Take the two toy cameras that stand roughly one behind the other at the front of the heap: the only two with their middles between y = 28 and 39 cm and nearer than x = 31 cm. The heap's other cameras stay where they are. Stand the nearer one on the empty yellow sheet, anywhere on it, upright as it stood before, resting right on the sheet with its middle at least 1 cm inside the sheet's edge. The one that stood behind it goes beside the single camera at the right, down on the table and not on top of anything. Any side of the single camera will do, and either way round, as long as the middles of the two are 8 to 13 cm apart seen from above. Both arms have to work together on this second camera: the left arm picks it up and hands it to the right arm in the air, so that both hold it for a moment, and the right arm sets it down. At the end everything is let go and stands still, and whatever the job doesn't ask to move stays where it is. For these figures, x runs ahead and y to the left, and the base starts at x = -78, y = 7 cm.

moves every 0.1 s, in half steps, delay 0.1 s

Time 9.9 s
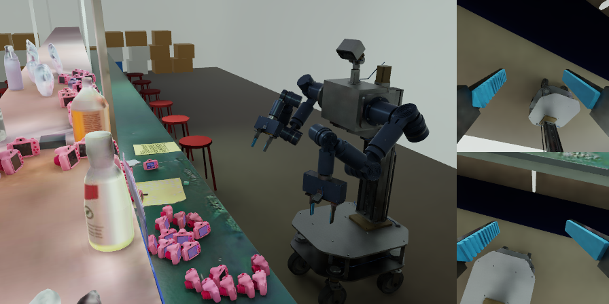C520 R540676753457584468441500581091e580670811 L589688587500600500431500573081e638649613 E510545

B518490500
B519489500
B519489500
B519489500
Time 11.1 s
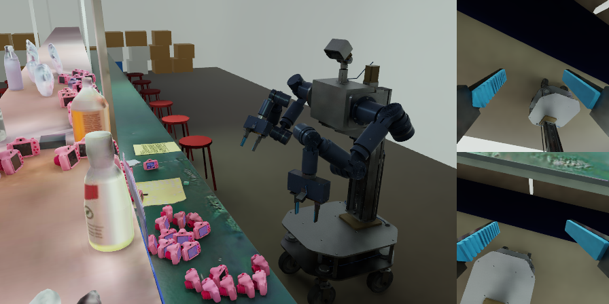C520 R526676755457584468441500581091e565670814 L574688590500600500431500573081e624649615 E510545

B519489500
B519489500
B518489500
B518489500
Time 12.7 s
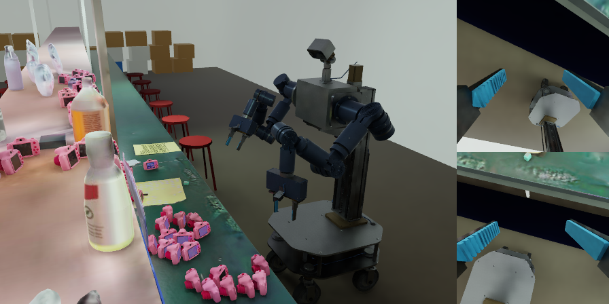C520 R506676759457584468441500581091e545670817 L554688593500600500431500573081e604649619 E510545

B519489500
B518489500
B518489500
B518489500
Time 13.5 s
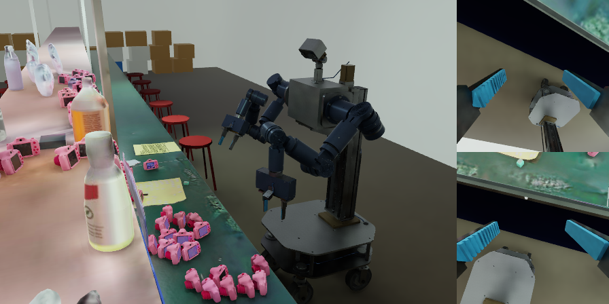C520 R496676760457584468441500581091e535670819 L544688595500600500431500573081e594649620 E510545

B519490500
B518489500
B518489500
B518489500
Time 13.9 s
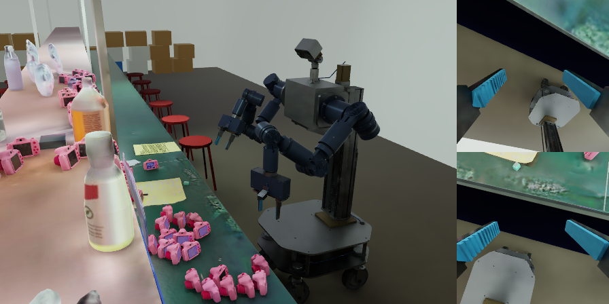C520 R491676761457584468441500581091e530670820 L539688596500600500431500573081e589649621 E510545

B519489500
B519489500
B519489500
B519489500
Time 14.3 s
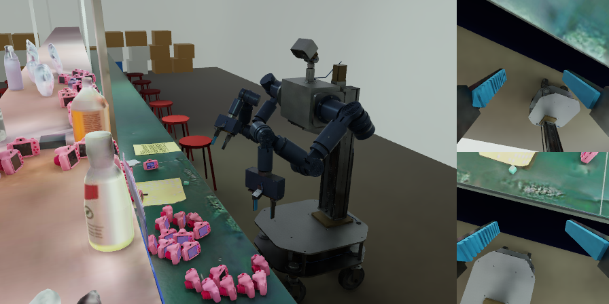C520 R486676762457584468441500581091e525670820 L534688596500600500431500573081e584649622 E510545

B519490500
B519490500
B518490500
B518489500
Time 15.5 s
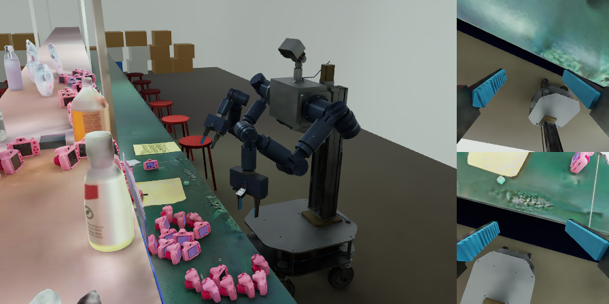C520 R471676764457584468441500581091e510670823 L519688599500600500431500573081e569649624 E510545

B518489500
B518489500
B518489500
B519489500
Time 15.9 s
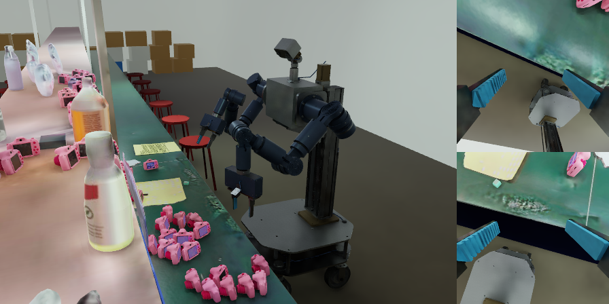C520 R466676765457584468441500581091e505670824 L514688600500600500431500573081e564649625 E510545

B519489500
B519489500
B519490500
B519490500
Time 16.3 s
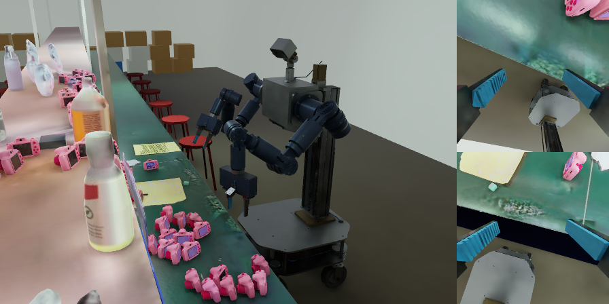C520 R461676766457584468441500581091e500670825 L509688601500600500431500573081e559649626 E510545

B518490500
B518489500
B518489500
B519489500
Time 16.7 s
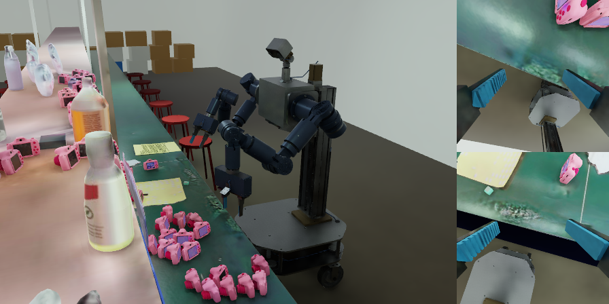C520 R456676767457584468441500581091e495670825 L504688601500600500431500573081e554649627 E510545

B519489500
B519489500
B519490500
B519490500
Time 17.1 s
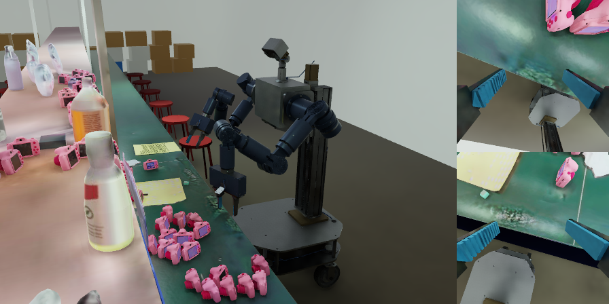C520 R451676768457584468441500581091e490670826 L499688602500600500431500573081e549649628 E510545

B518490500
B518489500
B518489500
B519489500
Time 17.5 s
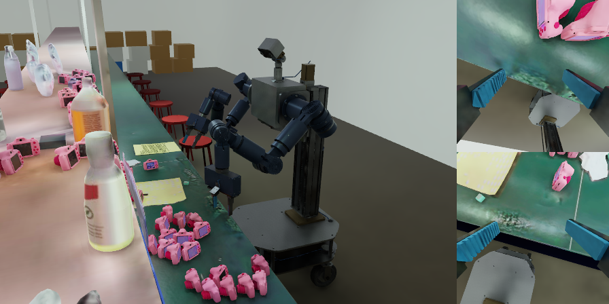C520 R446676769457584468441500581091e485670827 L494688603500600500431500573081e544649629 E510545

B519489500
B519489500
B519489500
B519489500
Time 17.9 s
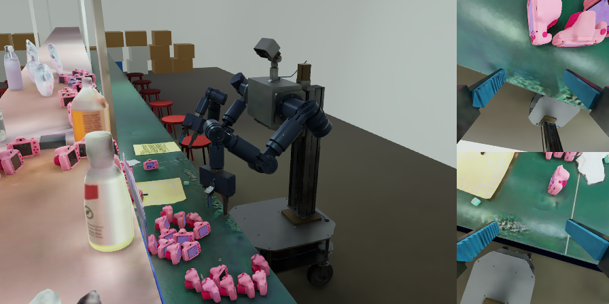C520 R441676769457584468441500581091e480670828 L489688604500600500431500573081e539649629 E510545

B519490500
B518490500
B518490500
B518489500
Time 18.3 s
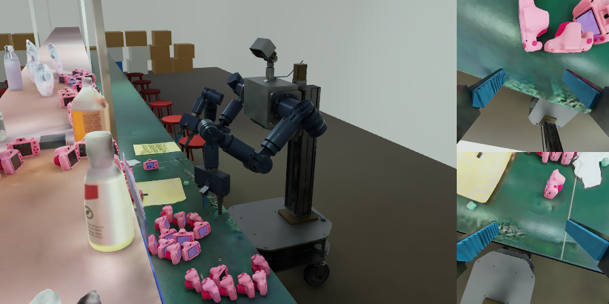C520 R436676770457584468441500581091e475670829 L484688605500600500431500573081e534649630 E510545

B518489500
B519489500
B519489500
B519489500
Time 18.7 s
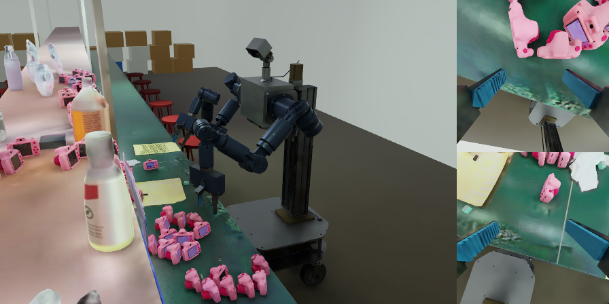C520 R431676771457584468441500581091e470670830 L480688606500600500431500573081e529649631 E510545

B519490500
B519490500
B519490500
B518489500
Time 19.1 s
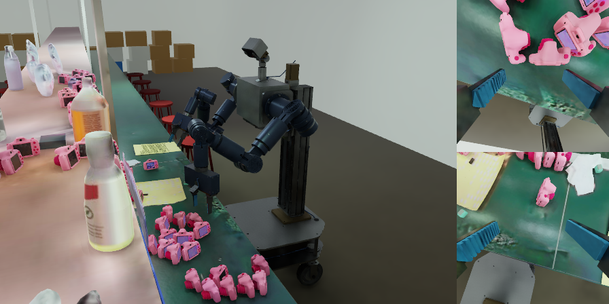C520 R426676772457584468441500581091e465670830 L474688606500600500431500573081e524649632 E510545

B518489500
B518489500
B519489500
B519489500
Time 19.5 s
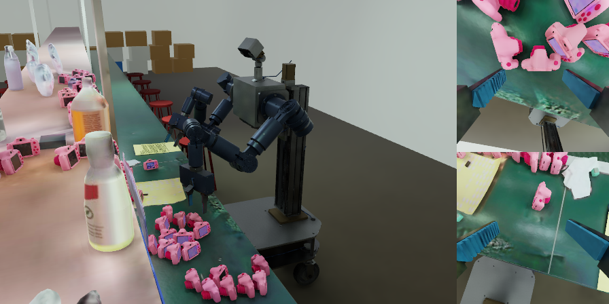C520 R421676773457584468441500581091e460670831 L470688607500600500431500573081e519649633 E510545

B519489500
B514492500
B510495500
B506497500
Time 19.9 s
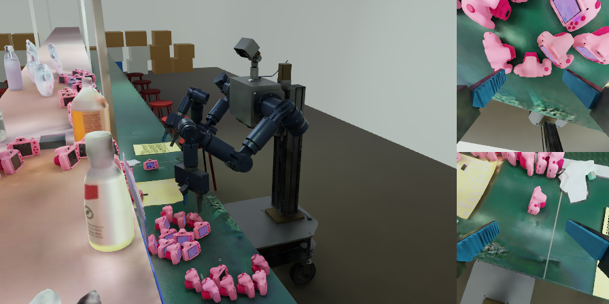C520 R416676774457584468441500581091e456670832 L465688608500600500431500573081e515649634 E510545

hold
hold
hold
hold
L499504497502500501460
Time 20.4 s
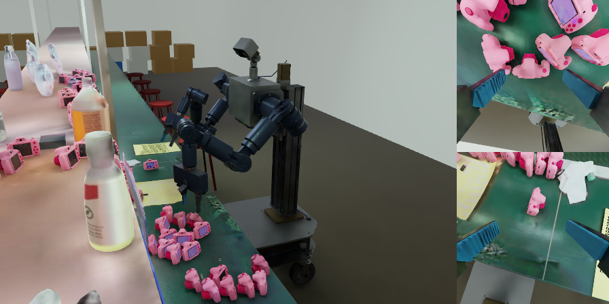C520 R415676774457584468441500581091e455670832 L464688608500600500431500573081e514649634 E510545

L500510493502500501460
L501512491500500500473
L501510491500500500491
L501510491
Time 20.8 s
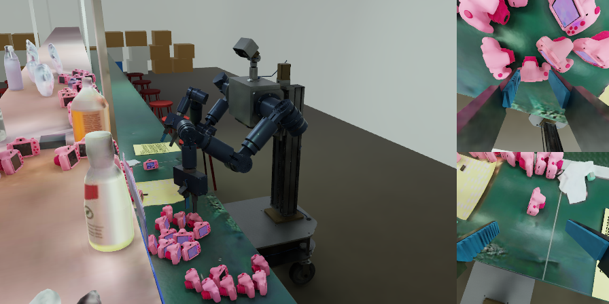C520 R415676774457584468441500581091e455670832 L464689607500600500432500573039e514649633 E510545

L500512493
L500514496
L501514498e512502488
L500514500e513502487
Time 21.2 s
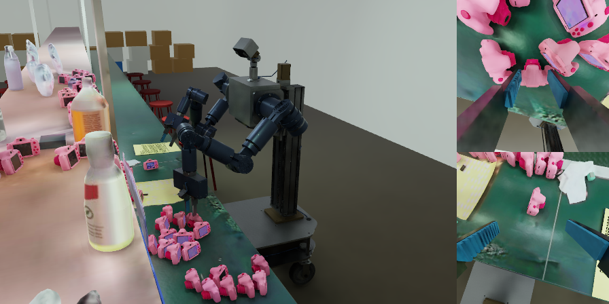C520 R415676774457584468441500581091e455670832 L464692605500600500431499573037e515650632 E510545

L501514498
L500512500
L500512500
L500508500
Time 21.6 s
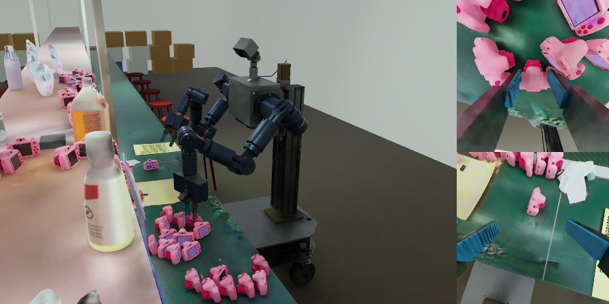C520 R415676774457584468441500581091e455670832 L464695605500600501431499573037e517651631 E510545

L500506500
hold
hold
hold
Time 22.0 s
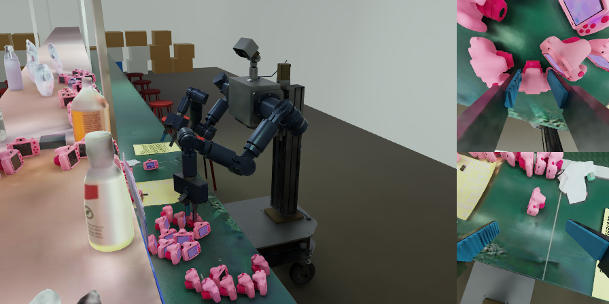C520 R415676774457584468441500581091e455670832 L464696605500600501431499573037e518652631 E510545

hold
L500500500500500500463
L500500500500500500463
L500498500500500500479
L500498500500500500479
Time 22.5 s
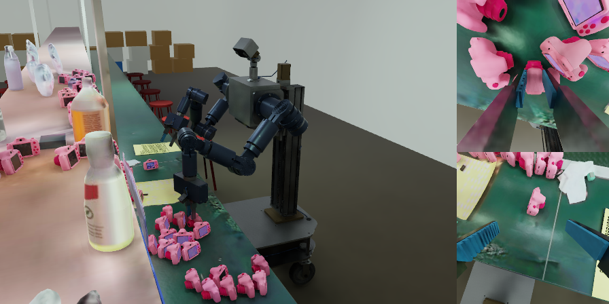C520 R415676774457584468441500581091e455670832 L464696605500600501431499573022e518652631 E510545

L500500500501500498479
hold
hold
hold
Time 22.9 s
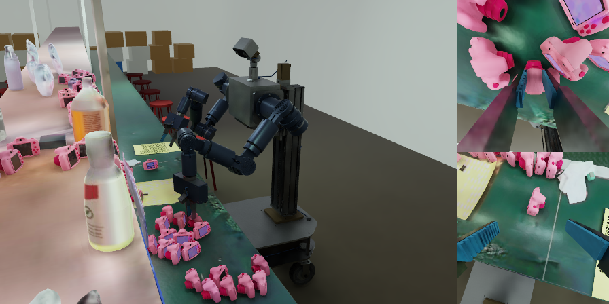C520 R415676774457584468441500581091e455670832 L464696605500600501431499573022e517651631 E510545

hold
L500484500
L500468500
L500446500
L500430500
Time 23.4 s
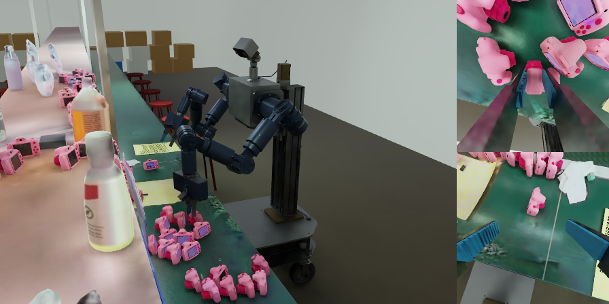C520 R415676774457584468441500581091e455670832 L464692605501600501431500573022e516649631 E510545

L488420523
L477412547
L458454578e466476526
L447494601e468502542
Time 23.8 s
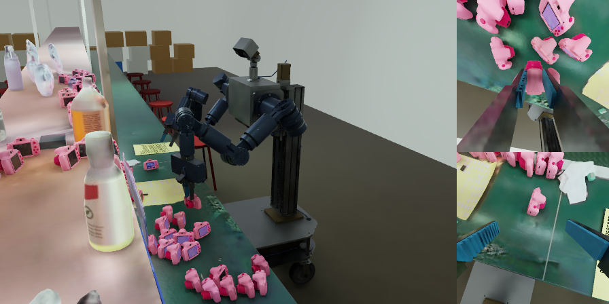C520 R415676773457584468441500581091e455670832 L461676612500600501431500572022e510641633 E510545

L447510608
L447512613
L447510613499502502490
L446510610
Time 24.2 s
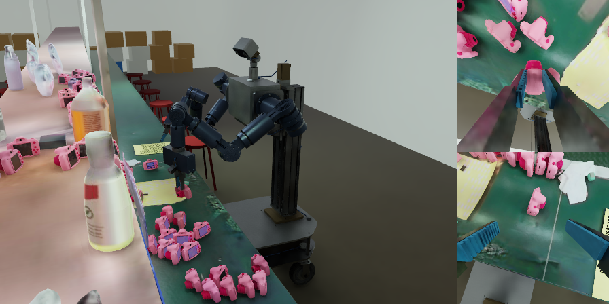C520 R415676773457584468441500581091e455670832 L449677636500600501431499573022e502641645 E510545

L446510610
L447510608e471476557
L445518607e473476556
L448526602
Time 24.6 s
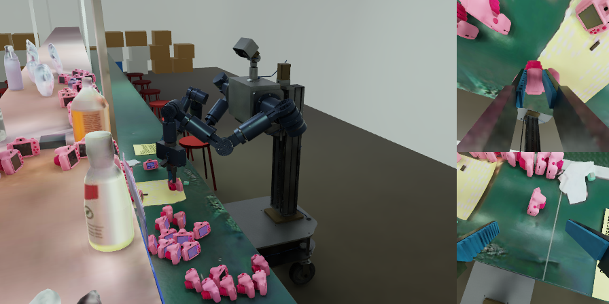C520 R415676773457584468441500581091e455670832 L438681659500600501431499573022e496640658 E510545

L463542578
L477552549
L488546528
L490534520
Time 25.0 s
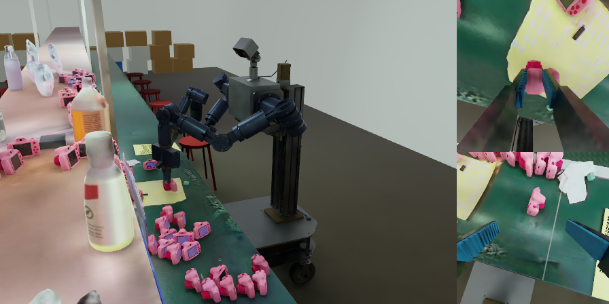C520 R415676774457584468441500581091e455670832 L430689674500600501432499573022e493639667 E510545

L493524512
L495518509
L498510503
hold
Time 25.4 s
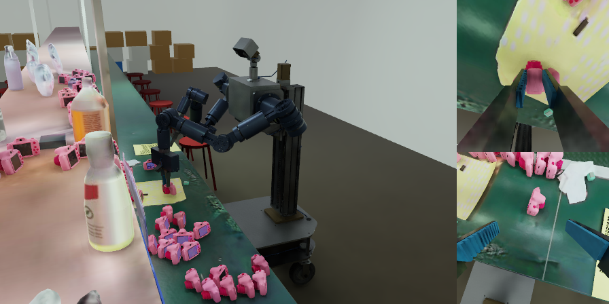C520 R415676774457584468441500581091e455670832 L429694676500600501432499573022e493640669 E510545

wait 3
L500500500
L500502500
L500504500
L500504500
L500506500
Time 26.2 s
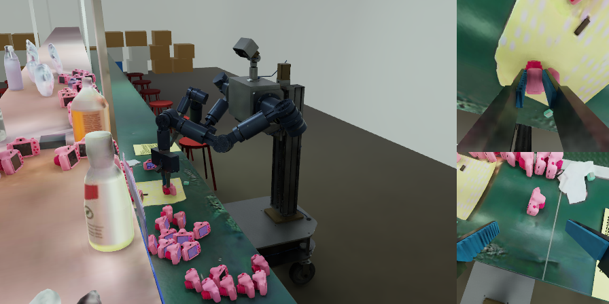C520 R415676774457584468441500581091e455670832 L429695676500600501432499573022e493641669 E510545

L500504500
L500504500
L500504500
L500504500
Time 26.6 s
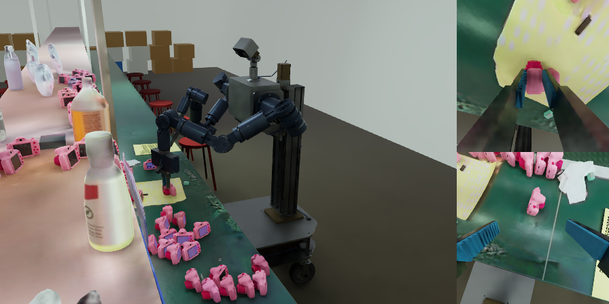C520 R415676774457584468441500581091e455670832 L429696677500600501432499573022e494641669 E510545

L500500500
L500500500
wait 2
L500500500500500500515
L500500500500500500515
L500500500500500500509
hold
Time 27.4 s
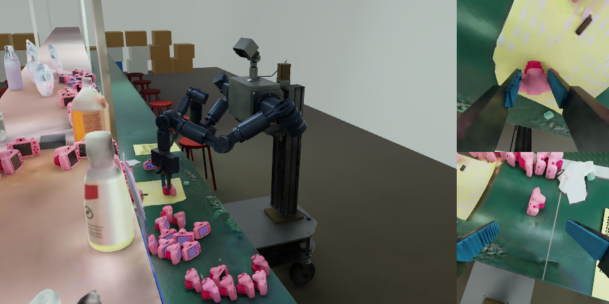C520 R415676774457584468441500581091e455670832 L429696677500600501432499573037e494641669 E510545

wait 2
L500484500
L500468500
L500448496
L502434492500502500500
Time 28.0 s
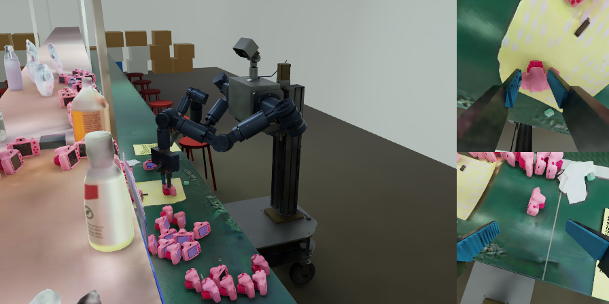C520 R415676774457584468441500581091e455670832 L429692676500600500432500573037e493639668 E510545

L515450448500522500530
L526468406500538500529
L533486385500540500512
L533492385500544500500
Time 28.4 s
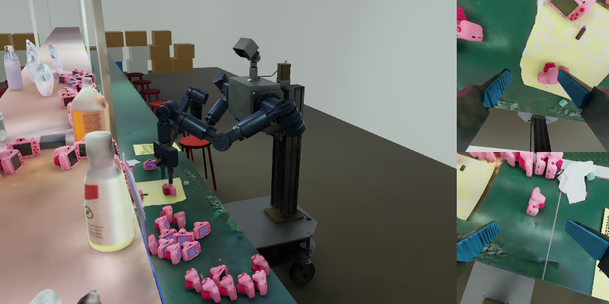C520 R415676774457584468441500581091e455670832 L433683663500600500448500585066e494636660 E510545

L536496382498544499500
L533496382500544500500
L532496384500544500500
L535494383500542500500
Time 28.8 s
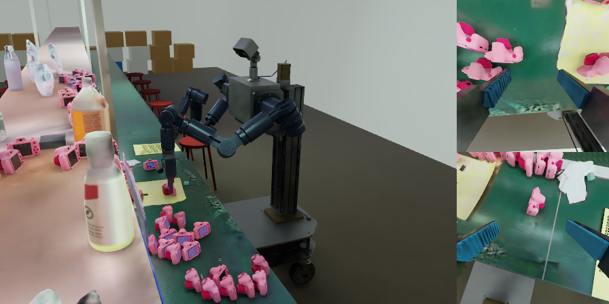C520 R415676774457584468441500581091e455670832 L440682638500600500482500598066e501635643 E510545

L532504391500536500500
L529512401500530500500
L520526431500516500500
L512536456
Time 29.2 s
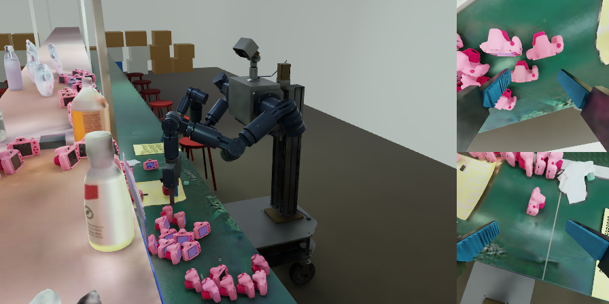C520 R415676774457584468441500581091e455670832 L446684616500600501508499600066e508632631 E510545

L506532474
L506524482
L502512492
hold
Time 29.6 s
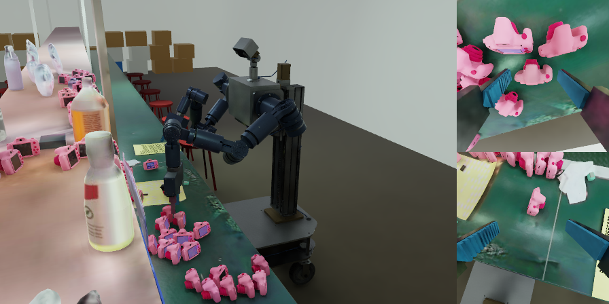C520 R415676774457584468441500581091e455670832 L448690611500600501508499600066e510634628 E510545

hold
hold
L502506497498496499470
L501510494498494499470
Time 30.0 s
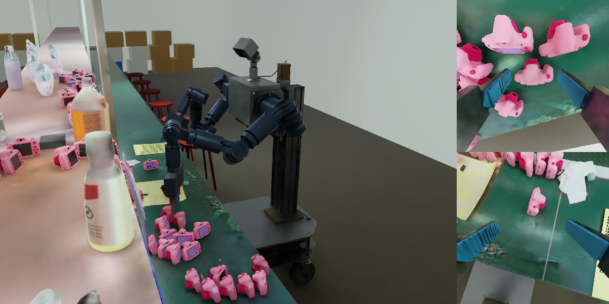C520 R415676774457584468441500581091e455670832 L448690610500600501508499600057e510634628 E510545

L502514497500496500487
L501514498
L501514498
L500514500
